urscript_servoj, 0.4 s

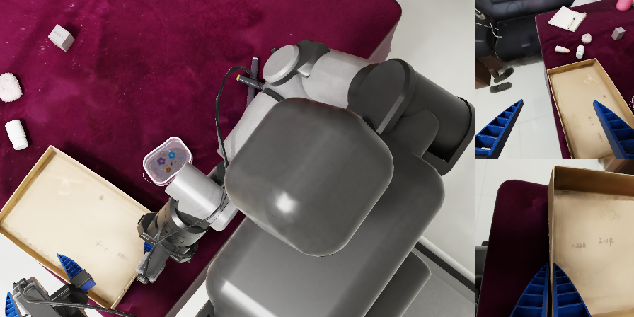R joints -45 -11 75 -96 154 -60 86, 220 183 45, 14 53 -83, 98 4 19, 6. L joints 16 15 36 -142 -125 -79 -63, 333 327 237, 77 -19 -60, -26 -97 -3, 102. Camera 63 100 1492, 9 -12 -99, -81 -59 0
servoj([-0.7781, -0.1998, 1.3169, -1.6802, 2.6963, -1.0496, 1.5000]) # right
rq_move(241) # right
servoj([0.2879, 0.2531, 0.6351, -2.4814, -2.1876, -1.3708, -1.0911]) # left
rq_move(0) # left

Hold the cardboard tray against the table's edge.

servoj([-0.8298, -0.2190, 1.3281, -1.7239, 2.6701, -1.0694, 1.5455]) # right
rq_move(255) # right
